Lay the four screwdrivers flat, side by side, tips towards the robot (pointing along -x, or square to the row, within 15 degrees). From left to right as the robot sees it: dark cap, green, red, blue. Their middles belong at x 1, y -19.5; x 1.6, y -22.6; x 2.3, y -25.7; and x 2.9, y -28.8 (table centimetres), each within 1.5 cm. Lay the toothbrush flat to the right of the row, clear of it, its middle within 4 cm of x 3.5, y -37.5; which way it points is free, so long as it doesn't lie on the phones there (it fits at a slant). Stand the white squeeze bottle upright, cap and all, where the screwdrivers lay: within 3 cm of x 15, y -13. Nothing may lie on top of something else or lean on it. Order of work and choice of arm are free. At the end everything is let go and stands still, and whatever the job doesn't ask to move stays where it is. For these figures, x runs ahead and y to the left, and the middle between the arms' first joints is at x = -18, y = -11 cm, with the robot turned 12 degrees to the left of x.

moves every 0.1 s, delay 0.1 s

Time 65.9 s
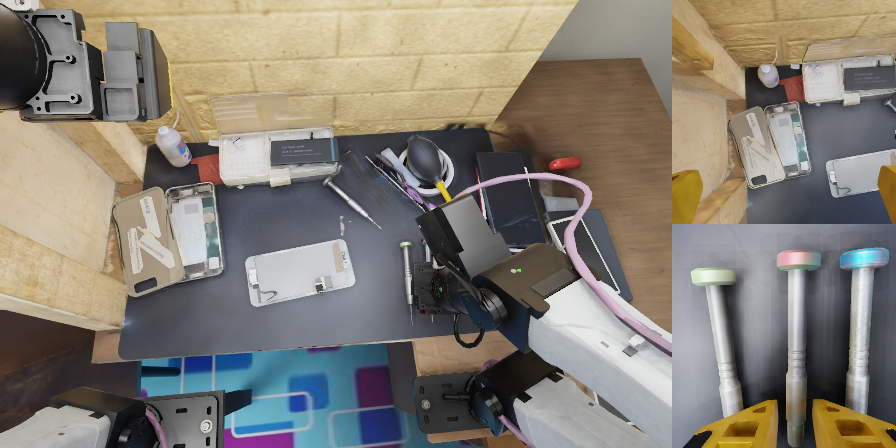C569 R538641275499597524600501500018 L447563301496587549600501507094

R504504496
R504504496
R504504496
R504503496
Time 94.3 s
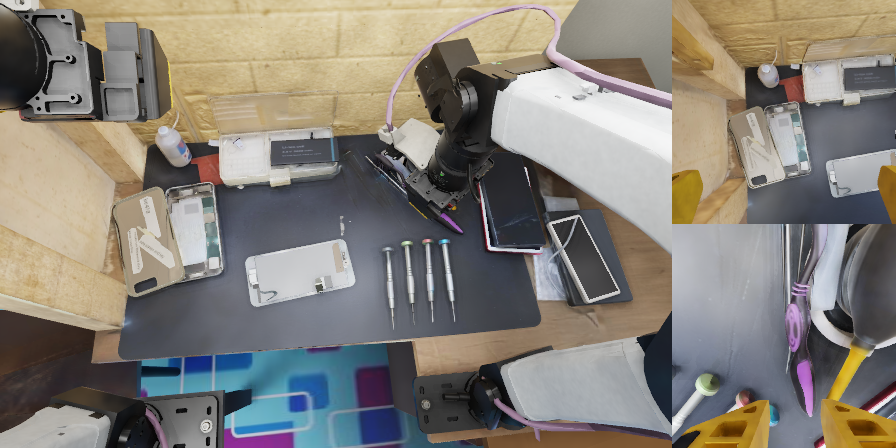C569 R540628306506600508572491569027 L447563301496587549600501507094

R492504509501495504500
R493506507500497504500
R493508506500498504500
R494509505499499504500
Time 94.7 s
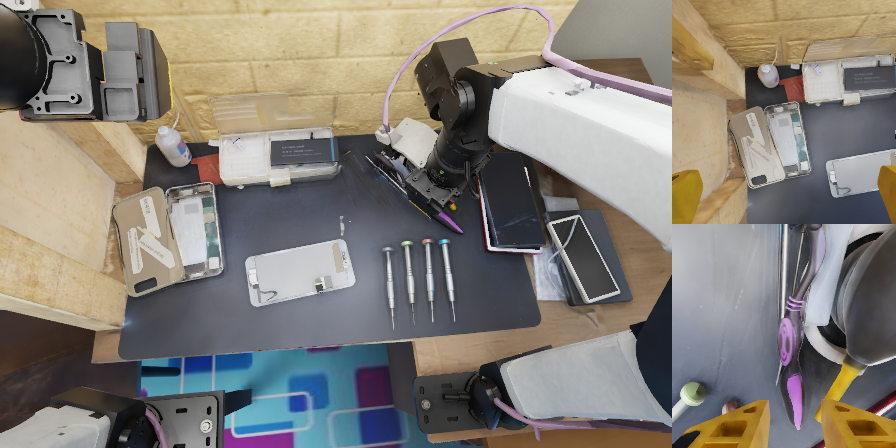C569 R540630308505599509568490572027 L447563301496587549600501507094

R494507503499499504500
R494506501499499504500
R493503500499499504500
R493502499499499504500
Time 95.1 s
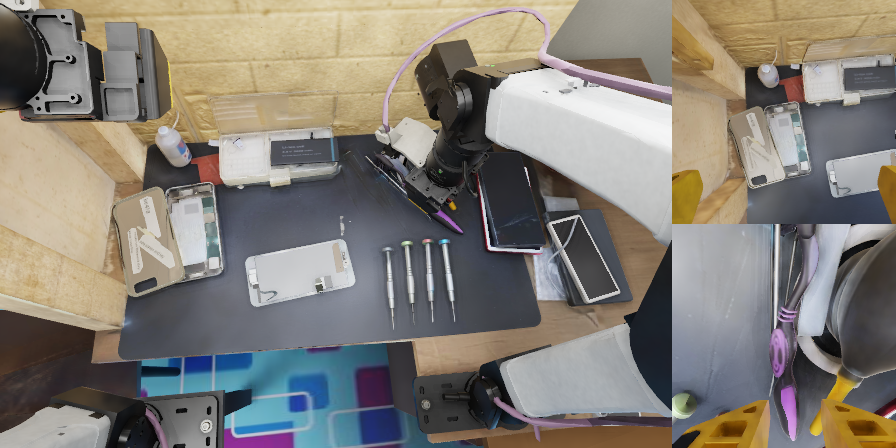C569 R540631309505599510568489573027 L447563301496587549600501507094

R493502499498499504500
R493502498498499504500
R494502498498499504500
R495501499499500503500
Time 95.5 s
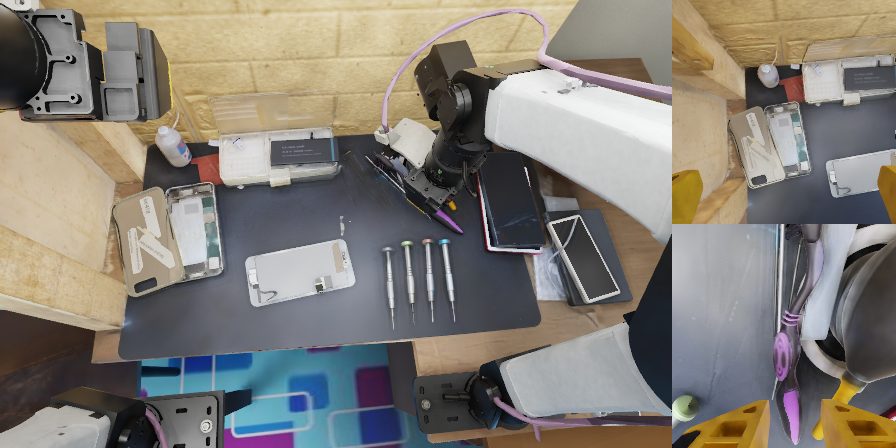C569 R539632309503600509568491573027 L447563301496587549600501507094

R497500500
hold
hold
hold
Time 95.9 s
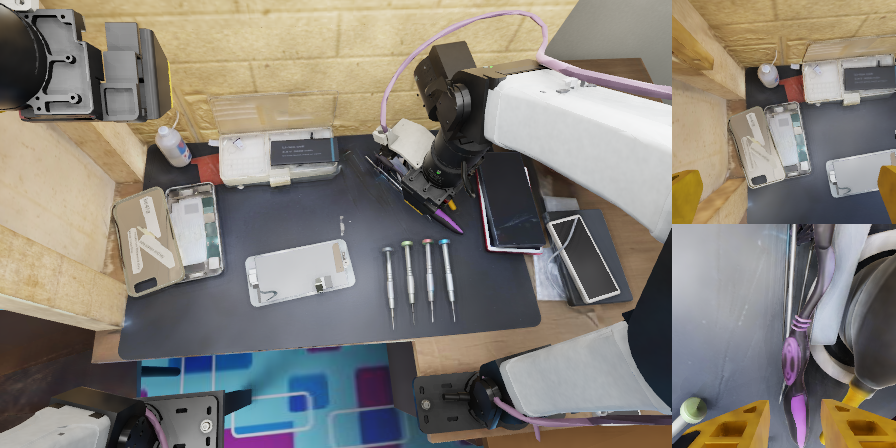C569 R538632309501600508568493573027 L447563301496587549600501507094

hold
R502506498501501498500
R503511496502501498500
R504514495503501497500
R503513497503501497500
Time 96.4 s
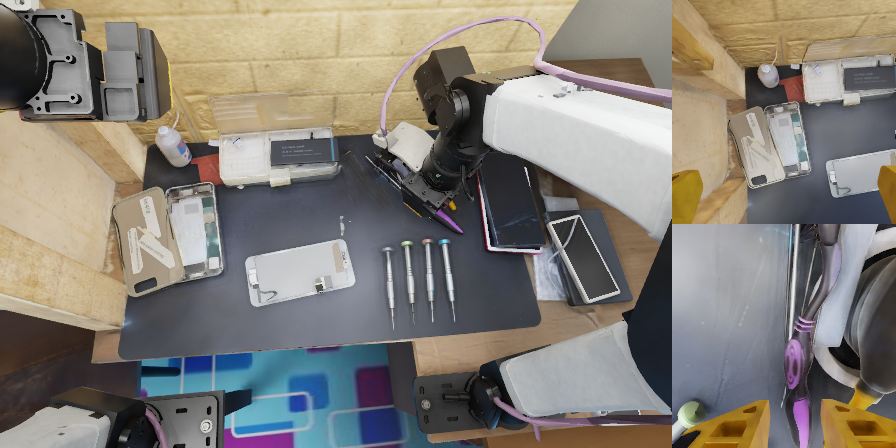C569 R539635307501600508568494573027 L447563301496587549600501507094

R502509502504501498500
R501508505504501498500
R502506504503501498500
R502507502
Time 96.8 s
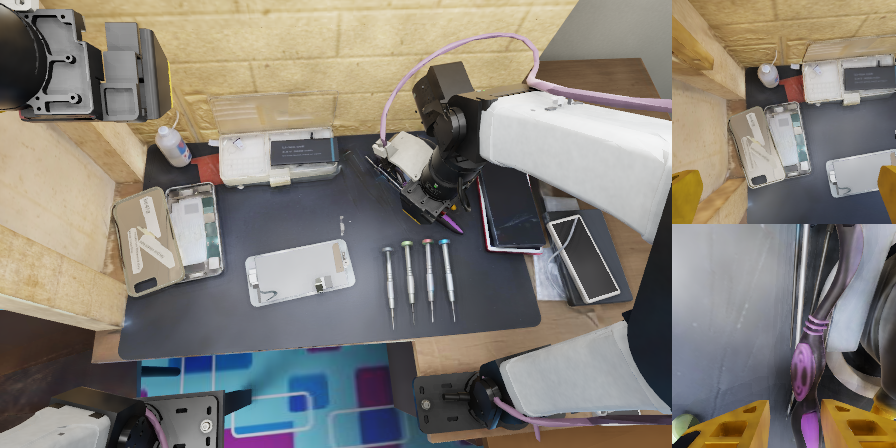C569 R539638307501600510568492573027 L447563301496587549600501507094

R502508501
R502506502
R502504504
R502502503
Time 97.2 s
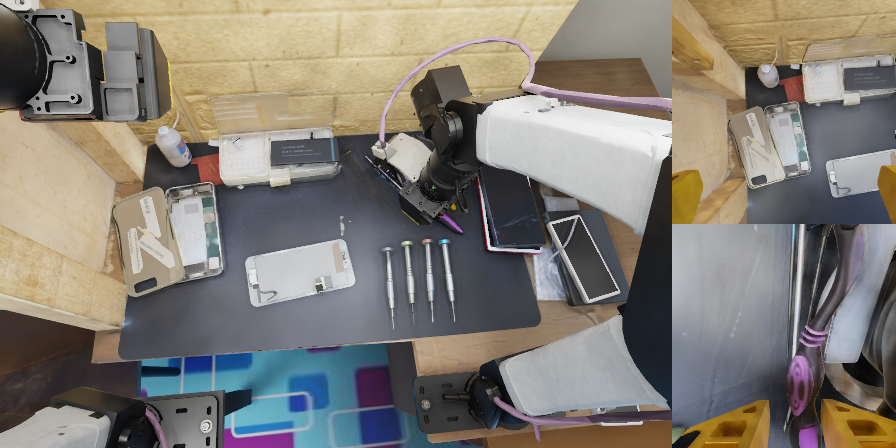C569 R539639308501599510568492572027 L447563301496587549600501507094

R501500503
R501498503
R501498503
R501498503
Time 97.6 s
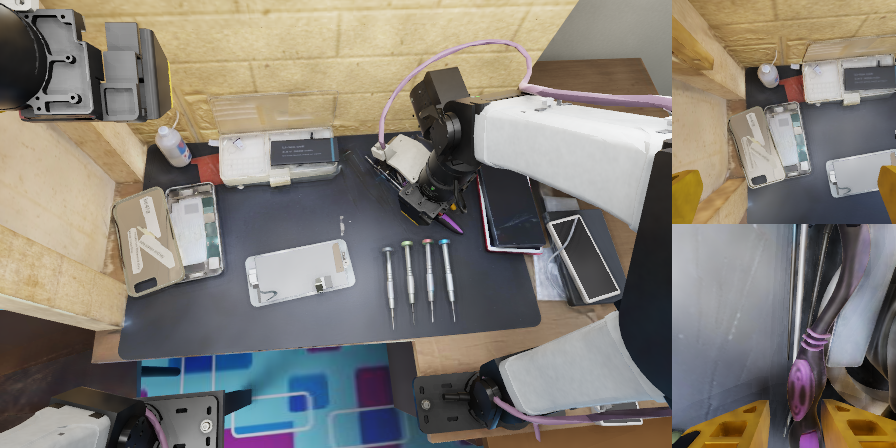C569 R539640308502600509568492572027 L447563301496587549600501507094

R501498503
R501498503
R500498503
R500498502
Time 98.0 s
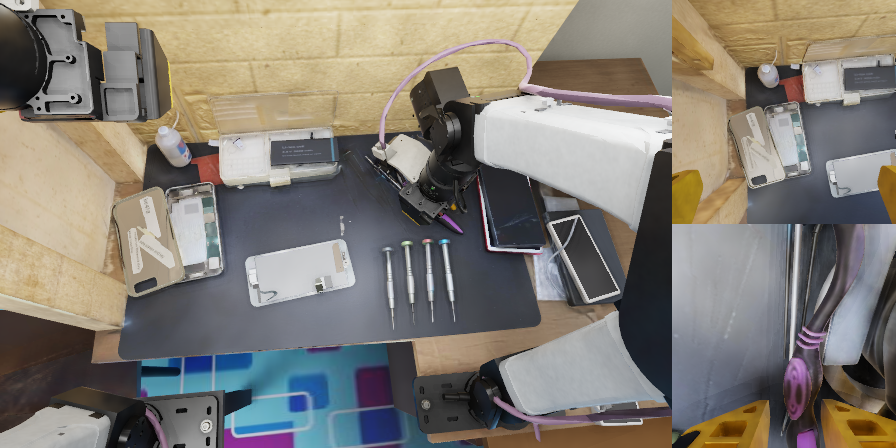C569 R539640308503599510569491572027 L447563301496587549600501507094

R499498502
R499499502
R499499502
hold
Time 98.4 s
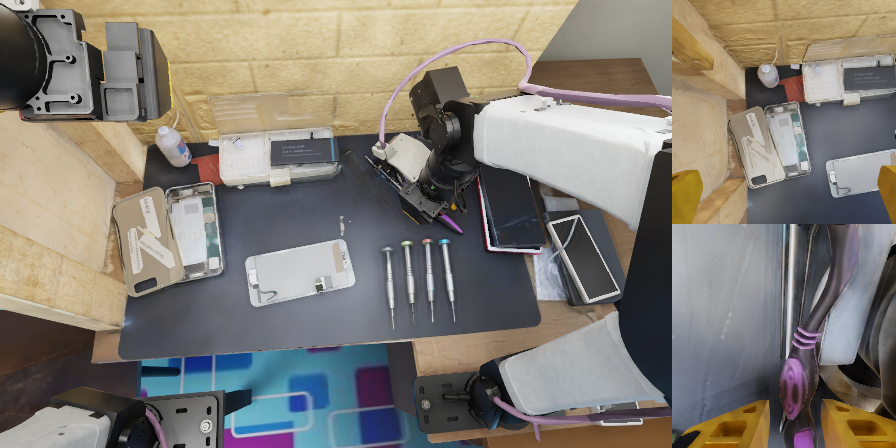C569 R540640308503599511569490572027 L447563301496587549600501507094

hold
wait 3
R499500499499499500495
R499500499499499500495
R500500499499499500494
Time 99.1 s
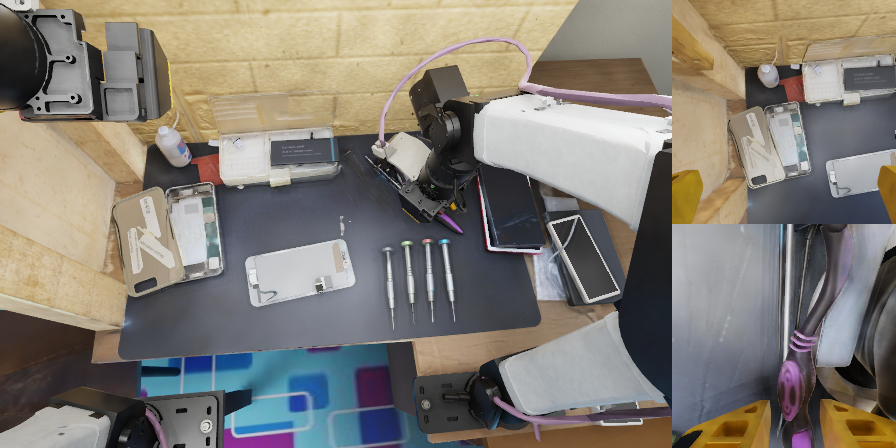C569 R539639309503599511569490572023 L447563301496587549600501507094

R500501498499500500494
R501501498499500500494
R501501498499500500494
R501501498499500500494
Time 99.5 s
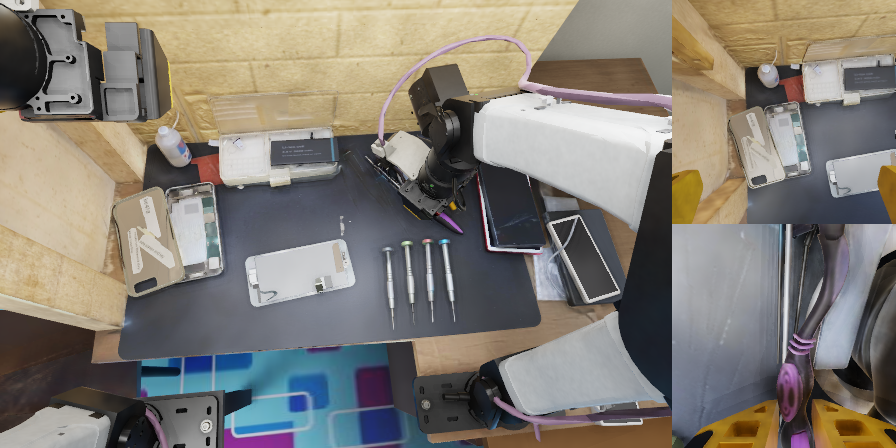C569 R539639309503599511569489572016 L447563301496587549600501507094

R501501498499500500494
R501501498499500500495
R501501498499500500495
R501498498499501500507
